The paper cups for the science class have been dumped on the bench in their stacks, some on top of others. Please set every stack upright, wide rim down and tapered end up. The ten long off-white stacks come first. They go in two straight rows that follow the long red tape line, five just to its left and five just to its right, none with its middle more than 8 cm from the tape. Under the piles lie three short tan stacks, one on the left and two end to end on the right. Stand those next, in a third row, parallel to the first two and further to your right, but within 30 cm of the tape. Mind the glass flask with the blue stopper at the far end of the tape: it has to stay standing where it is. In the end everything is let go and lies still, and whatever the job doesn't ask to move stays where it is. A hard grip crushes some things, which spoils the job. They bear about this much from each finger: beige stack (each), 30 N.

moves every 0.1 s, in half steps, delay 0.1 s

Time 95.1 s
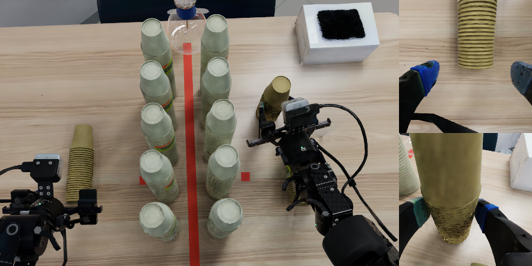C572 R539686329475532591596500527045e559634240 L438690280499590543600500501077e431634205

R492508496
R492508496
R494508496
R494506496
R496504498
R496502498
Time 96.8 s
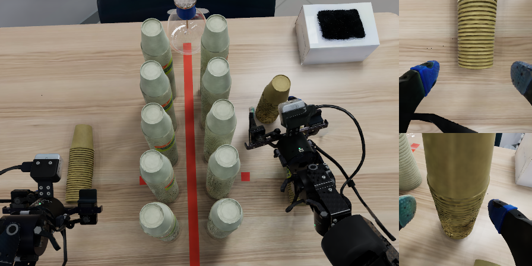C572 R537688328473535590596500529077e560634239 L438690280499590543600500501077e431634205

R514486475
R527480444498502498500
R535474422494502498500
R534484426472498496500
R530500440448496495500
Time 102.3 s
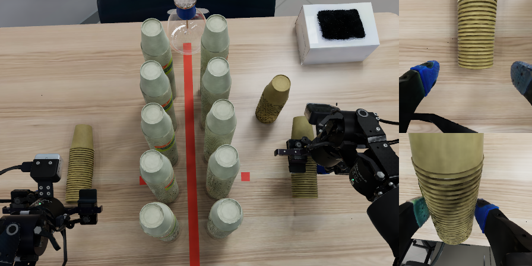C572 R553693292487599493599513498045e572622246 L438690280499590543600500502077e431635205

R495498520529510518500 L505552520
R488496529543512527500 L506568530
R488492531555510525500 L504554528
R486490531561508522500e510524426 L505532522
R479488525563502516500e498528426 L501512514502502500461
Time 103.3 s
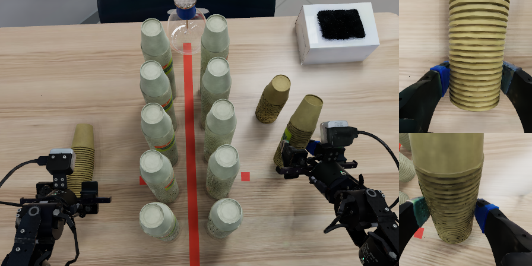C572 R547686307469557576594529516045e574629222 L439703286499590543600500501045e436638213

R460504504557494479500 L498492500500500500494
R460510504554494475500 L498480500500500500505
R470530506535496482500 L500462500
R477540513523498489500 L500450502
R492540508508500494500 L500456502504502500500
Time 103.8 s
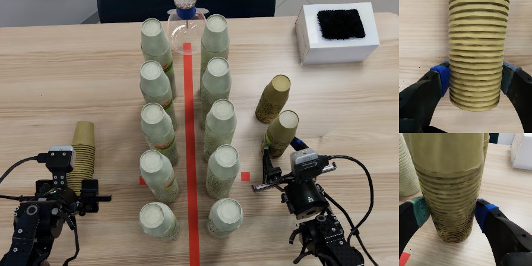C572 R540688309473523593596502527045e564637223 L440699286500591542600500501045e435638212

R492534500 L500468502504504500500
R494518500 L498486498
R492512498 L498494498
R492512496
R492510496
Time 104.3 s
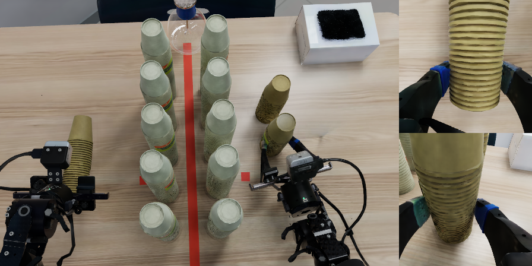C572 R540691310474519595596500526045e558639227 L440693287500590544600500499045e434637211

R492512494
R490512493
R492510496
R494506498
R496506498
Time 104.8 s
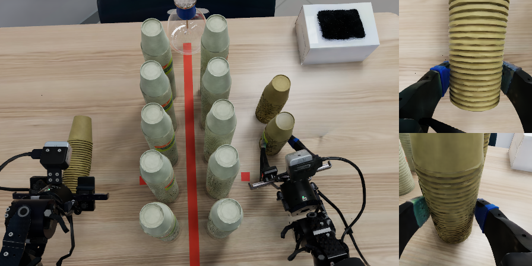C572 R539691311474519595596500527045e558639228 L440693286501590544600500499045e433637211

R496504496
R496504496498498500533 L504490506502504498500
R496504496498498500533 L509480511506506496500
R498498498502500500521 L519452523514514493500
R502492504 L528430534521522491500
R505490488 L535402544529530492500
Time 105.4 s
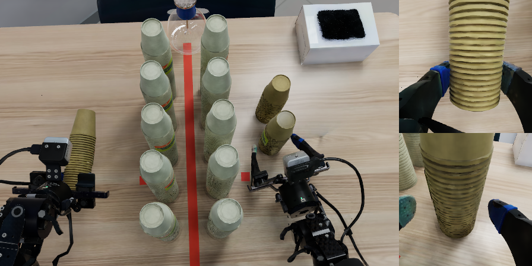C572 R539693310473522594596500528077e559639227 L443687289507587549600496493045e432636211

R510488473 L541386549537534492500
R524476439500500502507 L545370553545534493500
R535464416500502504507 L547366553547534493500
R524430429501504520505 L549364549551532493500
R505398456502506536500 L549362547553530491500
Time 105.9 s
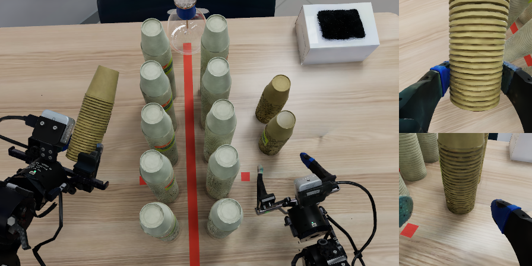C572 R542689296472522593596505528084e567635216 L455659300531566569593496463045e428633212

R488370497503500544500 L560364540555530489500
R477360519505494544500 L566366534555530489500
R466358530506484540500e533466490 L587382523553534487500
R460362534504476538500e528472502 L603394516553536485500
R452366531502470530500 L616432505543536485500
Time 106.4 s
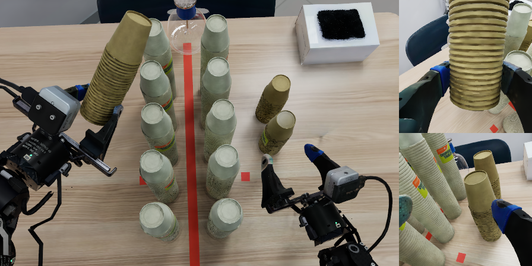C572 R537659297462510592586539532084e577625208 L472629307556529578579510440045e428633218

R444368527505464522500 L614458501533534486500
R433368518509458513500 L596486498523528491500
R431372512512458505500 L580490497518522493500
R434382504514462499500 L554496497512514497500e505498522
R440392500516466495500e498506540 L536496498508510496500e493492518
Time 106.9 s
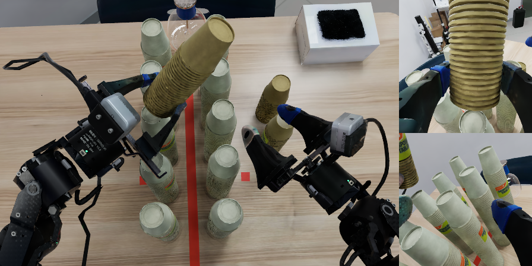C572 R521630300433502574565550557084e583619215 L495622306575506566563520425045e436637225

R450414495514472495500e492512532 L514498501506504500500
R462424496514480499500 L502498504
R474450496510488499500 L500496504
R484464499508492498500 L500496504
R490484497 L500496504e488490507
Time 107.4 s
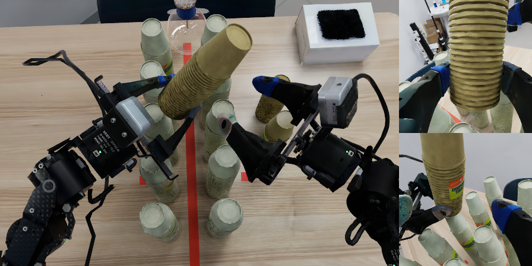C572 R511614300420499560554541573084e583620223 L499622305577504563561522424045e435637227

R496492500e492512500 L500498504e488490507
Re492512498
R502492502
R502496500
hold
